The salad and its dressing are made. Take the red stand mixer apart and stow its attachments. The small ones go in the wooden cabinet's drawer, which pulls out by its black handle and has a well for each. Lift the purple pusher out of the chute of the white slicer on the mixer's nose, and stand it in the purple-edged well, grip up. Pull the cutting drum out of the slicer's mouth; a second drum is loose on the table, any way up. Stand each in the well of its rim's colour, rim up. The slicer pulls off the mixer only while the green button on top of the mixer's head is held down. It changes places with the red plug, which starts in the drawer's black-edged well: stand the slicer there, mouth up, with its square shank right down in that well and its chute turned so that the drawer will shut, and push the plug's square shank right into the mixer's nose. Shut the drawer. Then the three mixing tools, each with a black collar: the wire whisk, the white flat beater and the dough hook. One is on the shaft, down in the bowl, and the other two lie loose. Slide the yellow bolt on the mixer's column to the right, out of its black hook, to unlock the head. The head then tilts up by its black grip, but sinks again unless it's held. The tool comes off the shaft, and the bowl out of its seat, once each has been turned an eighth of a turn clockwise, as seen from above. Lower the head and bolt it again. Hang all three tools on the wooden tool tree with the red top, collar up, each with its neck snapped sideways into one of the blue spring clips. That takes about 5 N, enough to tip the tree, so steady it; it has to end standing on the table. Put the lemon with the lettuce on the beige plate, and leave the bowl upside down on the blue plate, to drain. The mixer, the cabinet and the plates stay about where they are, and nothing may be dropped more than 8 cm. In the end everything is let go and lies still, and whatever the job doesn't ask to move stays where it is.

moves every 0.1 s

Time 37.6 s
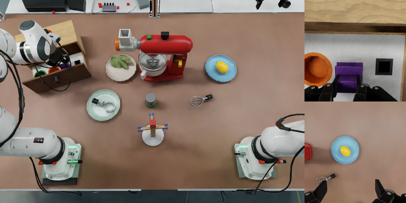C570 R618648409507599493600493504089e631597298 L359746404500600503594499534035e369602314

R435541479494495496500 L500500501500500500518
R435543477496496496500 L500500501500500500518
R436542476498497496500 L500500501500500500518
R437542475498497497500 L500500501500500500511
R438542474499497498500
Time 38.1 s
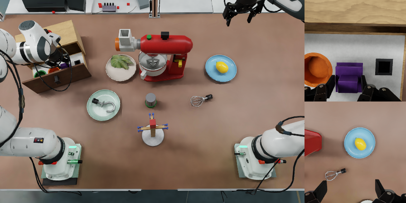C570 R591662400511599488599490510089e627597298 L359746404500600503594499534053e369602313

R438542473499497498500
R437543472 L500483500
R436543471500498500500 L500467500
R435543470500498501500 L500448500
R435543469499498501500 L500433498
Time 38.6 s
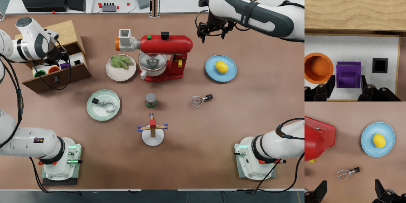C570 R566677390513598488598489515089e622598298 L360739405501600504594498534053e369600309

R435542467499498501500 L501431497499500499500
R435542467499498502500 L502434496498499497500
R435542466 L510448495496497490500
R436542466500499502500 L519461496494495483500
R436543465500498502500 L536470498493494475500
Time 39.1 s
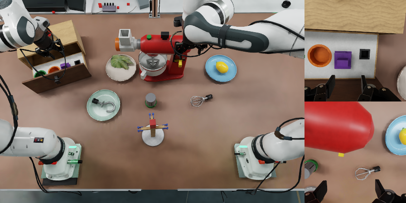C570 R541691377511599488598491519089e616600301 L365718404514599502592486538053e368596297

R437543465501498502500 L549475501491493471500
R438543465502498502500 L561476503491494468536
R440543465502497501500 L568477505490494467536
R442544465503497501500 L570480508490495466535
R442545465504496502500 L571484510489495465523
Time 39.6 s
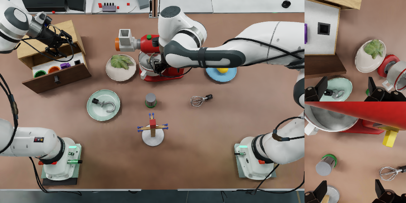C570 R519705364508599489597495522089e609604306 L387708403552585497576455547078e368596298

R443545466505496502500 L568487512489496465511
R445545467506496503500 L566489512489496465500
R452544471506496504500 L561491513489497465500
R458542475507495505500 L557492513489497465500
R473542484506496504500 L552493513489497465500
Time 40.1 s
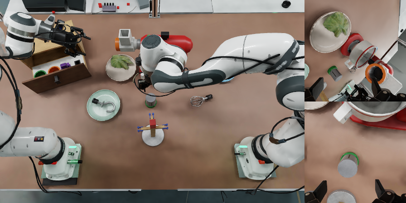C570 R497722350502600495596499528089e599610310 L416701405588547495541431559089e368601311

R485543491506497503500 L548494512489498465500
R495540497504498501500 L543496511490498465500
R500536501503499500500 L540498510490498465500
R502524502 L539500507491499472500
R501514502 L539502505493500478500
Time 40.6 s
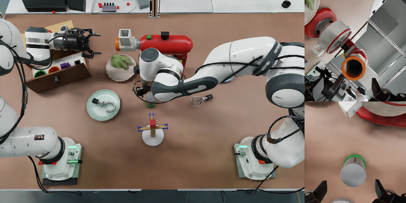C570 R494734348500600497595501530089e595614313 L433699408600506497506427568089e367609325

R501507501503500500500 L536501503495502487500
R501503501503500500500 L533499502497502493500
R501502500503500500500 L522498501498503497500
R502503500503500499500 L513499500498503499500
R502503500 L506503501498502500500
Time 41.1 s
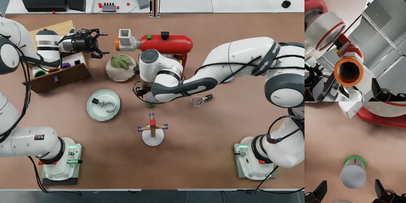C570 R494735348500600498595500530089e595615313 L442698408600497497500428569089e368612329

R502502500 L504504501497502500500
L504505500497502500500
L504505500497502500500
R502499501 L504505500497502500500
R501498500 L503504500498502500500
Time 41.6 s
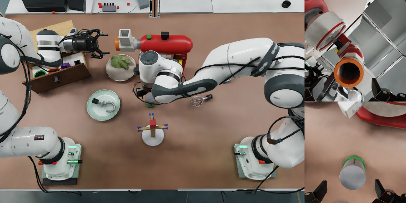C570 R494736348501600499595500530089e595615313 L443698408600497497500428570089e368612329

L501503500
R501498500 L499501500
L498500499
L498499499
L499499498
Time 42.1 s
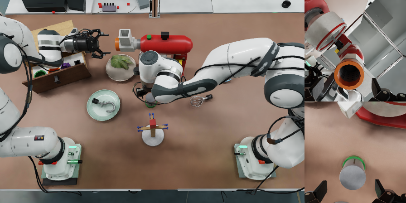C570 R494736348501600499595500530089e595615313 L443699409600497496500429570089e368613330

L500499498
L500500498
L500500498
L500500498
L500500498
L500500498
L499500498
L499500498
L499500498
hold
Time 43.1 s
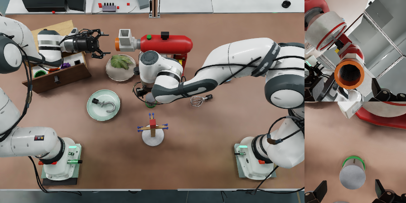C570 R494736348501600500595500530089e595614313 L443699409600497496501429570089e369613330

hold
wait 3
R501511499 L509498499
R501520498500501501500 L516497498500500499500
R500525498 L521497498
R498527500 L524497499
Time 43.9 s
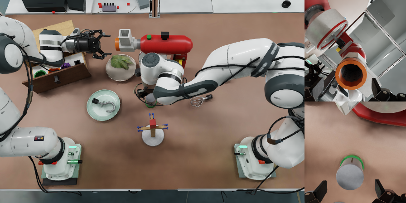C570 R496739348501600500596499529089e595615313 L446699407600497493502429570089e369613330

R495526501 L523497501
R492524501 L521497505500497499500
R490521501 L517498507500496499500
R490520501 L515498508499495499500
R490519501 L514498509499495499500
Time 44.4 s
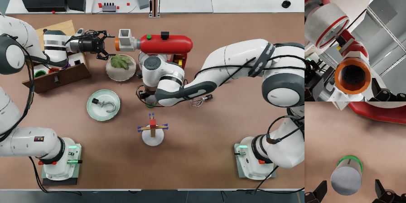C570 R497743348501600500596499529089e594616314 L451698405600496491504429570089e371613330

R490518501 L514498509499495499500
R490516501 L515498509499495499500
R490513501 L515499508499495500500
R490512501 L513499508499495500500
R490510501 L510499508499496500500
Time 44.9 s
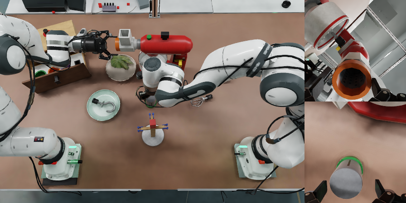C570 R497746348500600500596500529089e593617315 L454698405600496491504429570089e372613330

R490509501 L507498508499496499500
R492507501 L506498509499495499500
R493503502500500500460 L506498509499495499500
R495500503500500500460 L506498509499495499500
R497498502500500500460 L505499506500496499500
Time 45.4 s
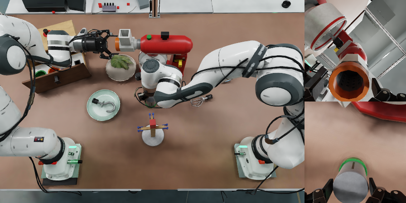C570 R494748348499600500596501529065e592619316 L455698407600496494501429570089e372613330

R500498501500500500460 L503499503
R502497499500500499460
R503498499500500499460
R503498499500500499460 L499501498
R503497499 L499501498
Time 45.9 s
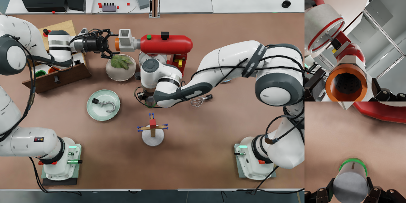C570 R494748348499600500596501529061e591619316 L456698408600495495500429571089e373613330

R503497499 L499500498
R503497499
R503497499
R503497499 L499499499501500500460
R503497499 L499499499500500500460
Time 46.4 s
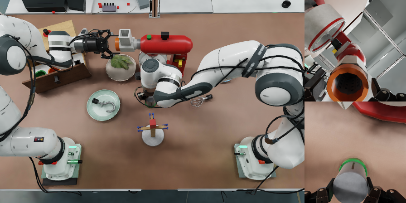C570 R494748348499600500596500529061e591619316 L456698407600495496500429571080e373613330

R502497499 L499499499500500500460
R502497499 L499499499500500501460
R501497499 L499500499500501500460
R501497499 L499500499500501500460
R501497499 L500500499500501500460
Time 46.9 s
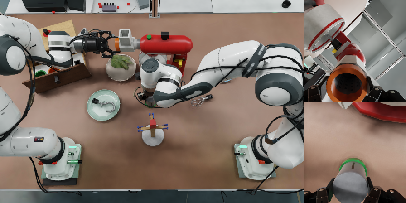C570 R494748348500600500596500529061e591619316 L456698408600496496500429571071e372613330

R502498499
R502498499
R502499499
R502499499
R502500499
R502500499
R502501499
R502501499
R502501499
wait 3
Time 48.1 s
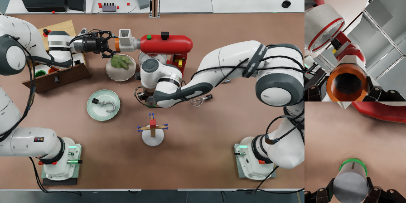C570 R495747348500600500596500529061e592619315 L456698407600496496500429571071e372613330

hold
hold
hold
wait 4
R499483500 L486501501
R499466500 L473502501
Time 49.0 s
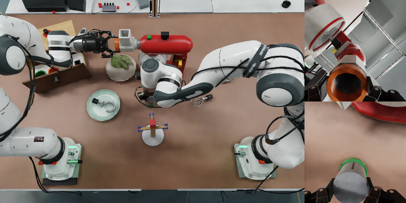C570 R494746348500600501596500529061e593617315 L455698407600496495500429570071e372613330

R501450500497501502490 L460502502
R503439498494503502490 L452503503
R511434498487507506490 L451504503
R517433498482510509490 L453504504
R524431502479513514490 L455504505
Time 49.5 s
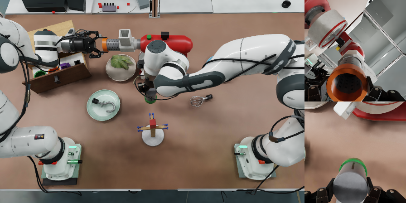C570 R495726348494600492598508520061e600610310 L439698407600496495501429570071e366613330

R529429504478516517490 L456504505500499501490
R528429506480517520490 L453503506503499507490
R526429506482518522490 L450502506505499513490
R521432506485518524490 L446497501509499522490
R517435505487518525490 L443492496511499529490
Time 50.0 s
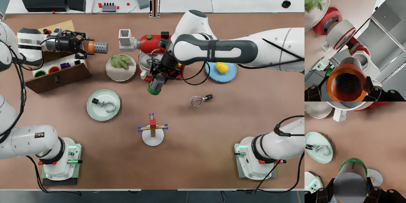C570 R504698352460587471592537485061e616599298 L418701406599510492513427567071e362611326

R512440506489518526490 L440488492512499535490
R508443507490518527490 L438485488512499537490
R505447508490517529490 L435487486511499537490
R503449508491517530490 L434491485511499536490
R501454508492517532490 L432497488510500536490
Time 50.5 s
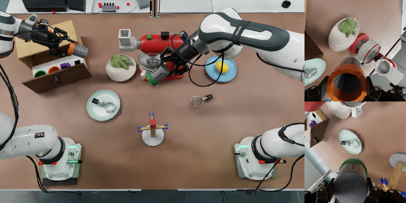C570 R507680355426563475566560455061e622595282 L390699401582557492552434554071e363600308

R500457508493516532490 L430501491510501535490
R499462507493516533490 L429505496509502535490
R498464506494515533490 L428507499509502535490
R497468505494515534490 L430510503509503534490
R497471505495514534490 L432512505510503534490
